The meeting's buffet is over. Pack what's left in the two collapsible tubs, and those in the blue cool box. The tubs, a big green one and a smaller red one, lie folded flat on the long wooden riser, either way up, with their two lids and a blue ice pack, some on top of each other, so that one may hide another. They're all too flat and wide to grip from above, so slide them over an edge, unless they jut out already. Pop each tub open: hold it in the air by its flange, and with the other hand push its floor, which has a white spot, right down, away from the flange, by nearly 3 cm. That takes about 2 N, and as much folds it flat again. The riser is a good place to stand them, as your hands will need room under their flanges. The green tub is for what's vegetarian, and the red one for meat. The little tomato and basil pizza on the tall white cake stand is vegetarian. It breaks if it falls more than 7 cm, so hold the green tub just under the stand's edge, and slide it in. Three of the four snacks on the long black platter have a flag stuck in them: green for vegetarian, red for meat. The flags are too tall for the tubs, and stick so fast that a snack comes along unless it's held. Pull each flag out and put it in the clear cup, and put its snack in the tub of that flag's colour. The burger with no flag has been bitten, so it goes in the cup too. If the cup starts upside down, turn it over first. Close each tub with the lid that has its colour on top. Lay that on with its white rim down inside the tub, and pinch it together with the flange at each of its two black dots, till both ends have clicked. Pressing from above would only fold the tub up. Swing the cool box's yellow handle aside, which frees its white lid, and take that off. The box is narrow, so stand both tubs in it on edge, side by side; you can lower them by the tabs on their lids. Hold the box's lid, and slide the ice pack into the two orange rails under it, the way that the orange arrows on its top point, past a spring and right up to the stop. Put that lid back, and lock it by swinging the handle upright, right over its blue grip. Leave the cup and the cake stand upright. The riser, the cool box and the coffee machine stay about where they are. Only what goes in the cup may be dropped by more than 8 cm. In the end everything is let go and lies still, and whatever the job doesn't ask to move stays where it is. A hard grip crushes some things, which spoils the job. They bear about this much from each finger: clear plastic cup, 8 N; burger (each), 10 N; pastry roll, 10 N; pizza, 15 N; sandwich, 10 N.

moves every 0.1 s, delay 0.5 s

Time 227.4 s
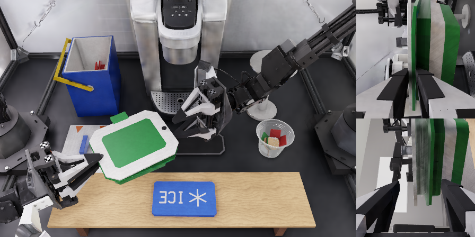C548 R495616348414501449502600500043 L461613332587500549498600502007

hold
hold
R494499498
R489499496
R485499494500499500500
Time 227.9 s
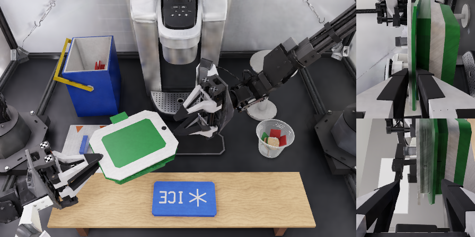C548 R496615349414501450501600499043 L461613332587501549498600502007

R484502492
R487504491
R489504490
R492502492
R494502495
R495502496
R495502497 L501500502
R495502497
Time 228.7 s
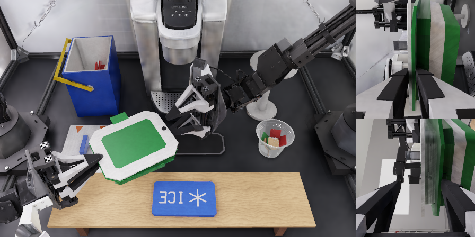C548 R492614348413500450501600499043 L460613332587501549498600502007

R495502497
R496501498 L502499502
R496501498 L502499502
R496501498 L502499502
R497499498 L502499502
R497499498 L502499503
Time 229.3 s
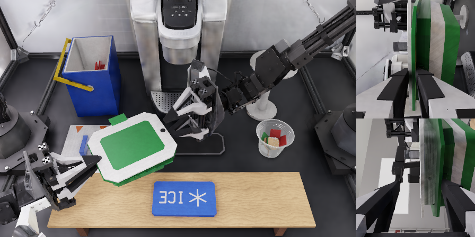C548 R491614347414501449501600499043 L460614331588501548497600502007

R497499498 L502499503
R497498498 L502499503
R498499498 L502499503
R498499498 L502499503
R498499498 L502499503
R498499498 L502499503
R498499498500500500460 L502499503
R499499498500500500460 L502499503
R499498498500499501470 L502500503
R499496498499499501481 L502501504
R500498498 L502500504
